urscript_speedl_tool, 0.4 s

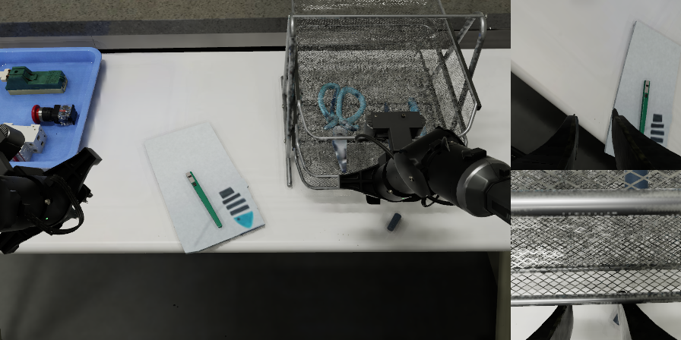R 190 619 392, 2 90 43, 100 -2 -1, 27. L -250 527 318, 6 85 52, 70 -41 59, 25. Camera 703, -1 82 57, 100 2 0

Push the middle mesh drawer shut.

speedl(in_tool([0.018, 0.000, 0.010, 0.00, 0.00, 0.00]), a=5) # right
rq_move(182) # right
speedl(in_tool([0.000, 0.000, 0.000, 0.00, 0.00, 0.00]), a=5) # left
rq_move(189) # left
